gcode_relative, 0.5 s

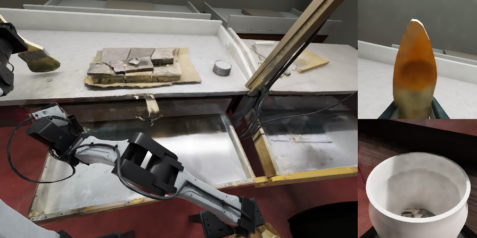R 433 334 134, 84 43 -32, 45 -89 -1, 54. L 602 392 389, 99 15 3, 14 -98 16, 25. Camera 45 0 629, 55 -20 -81, -20 -97 10

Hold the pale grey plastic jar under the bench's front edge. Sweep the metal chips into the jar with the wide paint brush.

T1 G91 G1 X0.1 Y0.5 Z1.2 A0.0 B0.0 C0.0 S13.3
T2 G91 G1 X-10.9 Y-2.0 Z-9.3 A0.0 B0.0 C0.0 S0.0
